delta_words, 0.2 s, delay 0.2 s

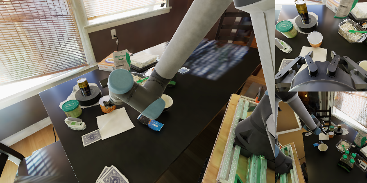R -130 444 491, -22 80 56, 87 -10 49, 68. Camera 555, -4 62 79, 100 7 0

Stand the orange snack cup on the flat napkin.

R left 51 down 29 away 4 tipaway 5 cw 3 tipleft 9 open 17
